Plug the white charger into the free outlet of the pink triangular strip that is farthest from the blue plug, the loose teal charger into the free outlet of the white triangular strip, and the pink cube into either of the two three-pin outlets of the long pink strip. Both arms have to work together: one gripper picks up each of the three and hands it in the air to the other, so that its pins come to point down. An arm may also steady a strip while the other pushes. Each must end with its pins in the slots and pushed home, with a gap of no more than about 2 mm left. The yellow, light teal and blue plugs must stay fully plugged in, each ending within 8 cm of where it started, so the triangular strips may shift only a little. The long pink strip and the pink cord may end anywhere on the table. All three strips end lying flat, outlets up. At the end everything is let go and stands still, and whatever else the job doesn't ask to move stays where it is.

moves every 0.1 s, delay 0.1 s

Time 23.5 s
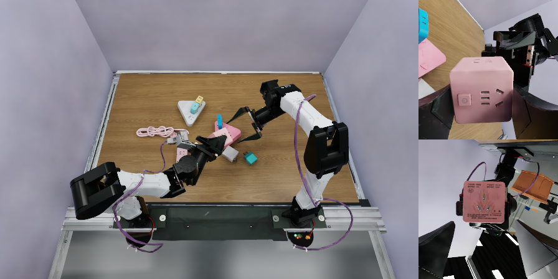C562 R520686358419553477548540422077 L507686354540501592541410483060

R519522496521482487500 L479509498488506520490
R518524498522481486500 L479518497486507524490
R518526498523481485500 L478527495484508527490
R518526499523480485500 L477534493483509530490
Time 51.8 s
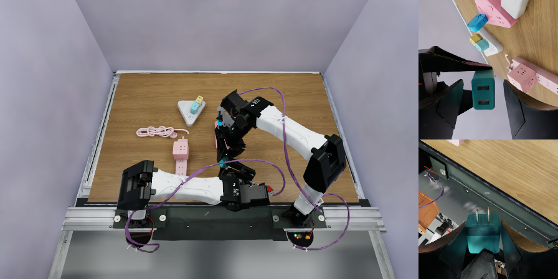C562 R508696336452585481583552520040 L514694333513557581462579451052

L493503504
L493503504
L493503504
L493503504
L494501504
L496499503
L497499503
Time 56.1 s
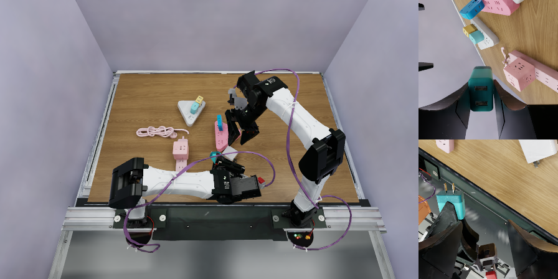C562 R521689350453587485583549527057 L506695338509558581470579447025

R553497495512489494500 L480509512493489485490
R556498494512489494500 L479509516492487483490
R556499495512488493500 L480510519491485481490
R542502495508490494500 L488509513492489484490
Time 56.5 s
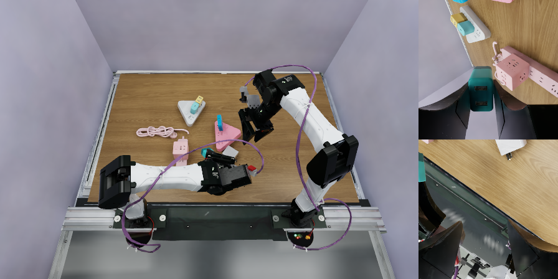C562 R535687351456589491581544539057 L497696343506561579485579441025

R534503494506491494500 L490509515492488483490
R526503493505492495500 L491511516492488482490
R520503492503494495500 L488513522490485480490
R515501492502496496500 L486512528490483478490
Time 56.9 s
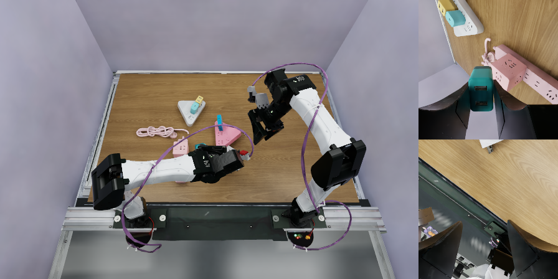C562 R543687351459591493579539547057 L491698349504565576505576435025

R511500492501498497500 L490511529490484477490
R508501492501499497500 L495512529490485476490
R508501492500500497500 L498511530491485476490
R508501492 L500510533491485476490
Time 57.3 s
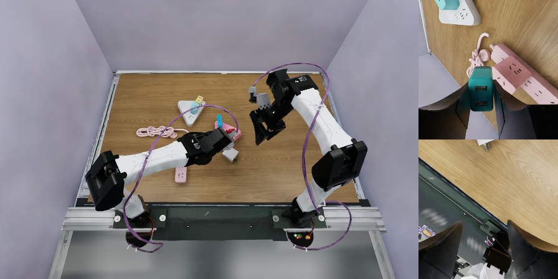C562 R545687351460591493578538549057 L483701360500571571530567433025

R507501492 L504508537491485475490
R507500492 L508508542491485475490
R507500492 L510510545491486475490
R507501492 L510512545491486476490
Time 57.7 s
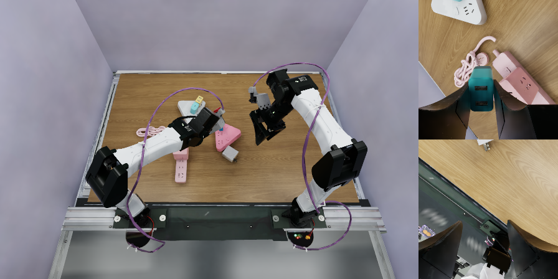C562 R545687351460591493578538549057 L478702371500576565554555436025

R507500492 L513509533493491480490
R507501492 L515508535494491481490
R507501492 L516507535495492482490
R507501492 L515506538495492482490
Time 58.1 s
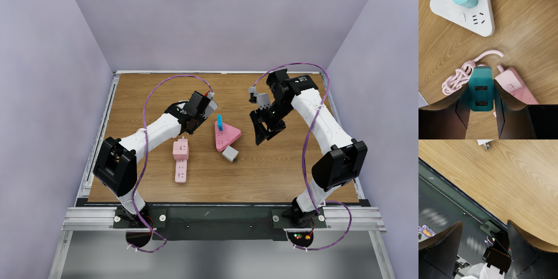C562 R545687351460591493578538549057 L476705382503579561570541442025

R508501492 L511508535495492484490
R507501492 L511507529495493486490
R507500494 L514506524496495488490
R505500495 L514506519496497489490
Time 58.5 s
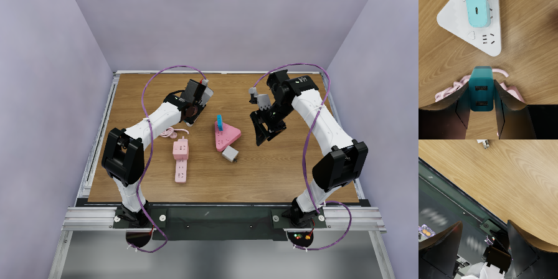C562 R545688350460592493579538549057 L476706393506580559580532449025

R505500495 L512507514495498491490
R505500495 L510507511495498493490
R505500495 L510507511495498493490
R505500495 L510507510496499494490
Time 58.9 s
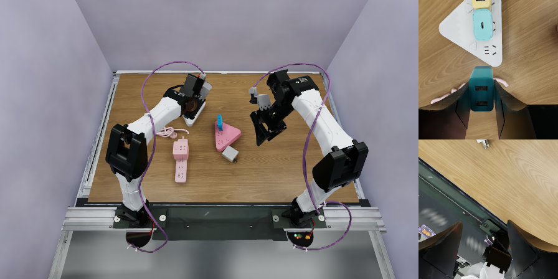C562 R545688350460592493579537549057 L477706397508581559583527451025

R505500495 L509508510496499494490
R505500495 L509508510496498494490
R504500496 L509507508496499494490
R503500497 L510506506496500495490
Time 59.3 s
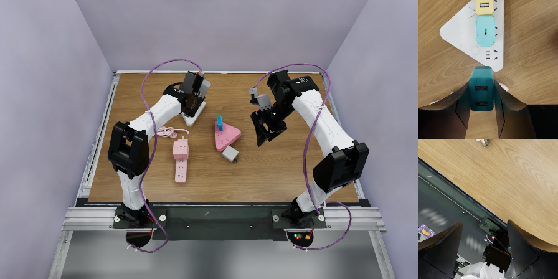C562 R546687350461592493579537549057 L477706400509581558585524453025

R502501499 L510506503497500495490
L510506502497501496490
L510506502497501496490
L510506502497501496490
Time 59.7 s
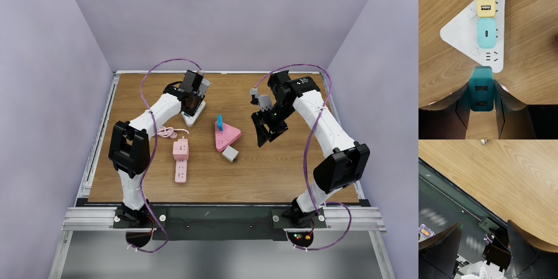C562 R547687349462592493579536549057 L477706400509582557585523453025

L509506502497501496490
L509506502497501496490
L509506503497501497490
L509506503498500497490
L509506503498500497490
L509506503498501497490
L510506503498501496490
L510506503497501496490
L510506503498501496490
L509506503498501497490
L509506503498501497490
L509506503498501497490
L509506503498501497490
L509506503498501497490
L509505503498500497490
L507503502499500497490
L505500501
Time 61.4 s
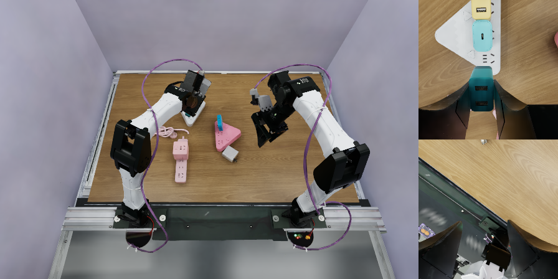C562 R547688349462592493579536549057 L478708401511582556586521453025

L503499499
L503499500
L503498500
R497504501502498500507 L502501501
R494509501504497499507 L502504502
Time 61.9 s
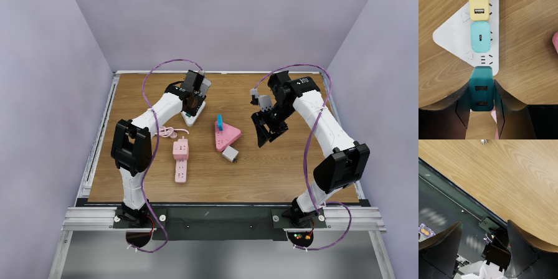C562 R547688349462592493579536549058 L478708401511583555586520453025

R487519503508494498513 L501510504
R480526506512491497508 L501516507500499499490
R473532509515488496512 L500520508
R470535513518488496508 L499523507
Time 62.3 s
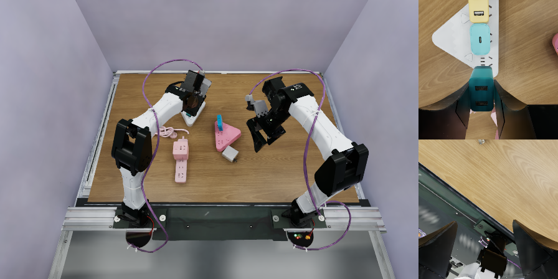C562 R545694347466594494577532555072 L479709401511582555586520453025

R474531516517491497506 L499520505
R473531518519491498500 L500517504
R474527520519492499500 L501514504
R473526519518492499500 L501513504
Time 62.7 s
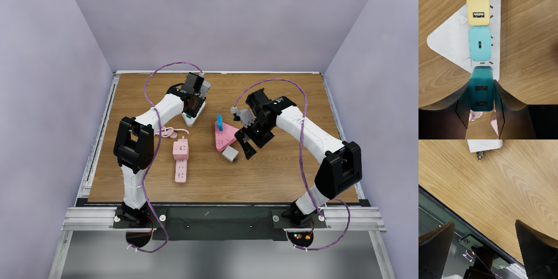C562 R538706347472596500570521568078 L478714403511583555586520453025

R478516517514495500500 L500511503
R481513517513496501500 L499511501
R483513515511496500500 L499510500
R484516511510496500500 L499510500
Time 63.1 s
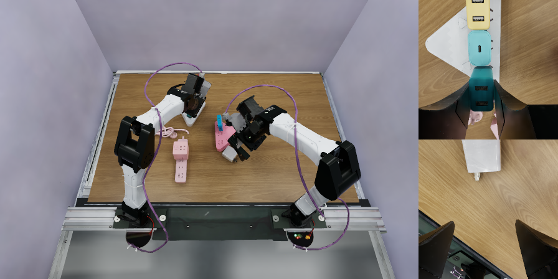C562 R534712350473596509566512574078 L479715404511582556586520454025

R484514509509495500500 L499509500
R485512510508496500500 L499509500
R487509510507497500500 L499509500
R487509509506497500500 L499509500
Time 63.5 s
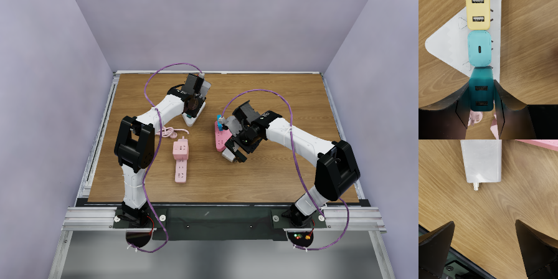C562 R531715350474595514563506578078 L478715404511582556587519454025

R488511507505497499500 L500509500
R488513506505497499500 L499509500
R489513506504497499500 L499509500
R490511506503498499500 L499508500
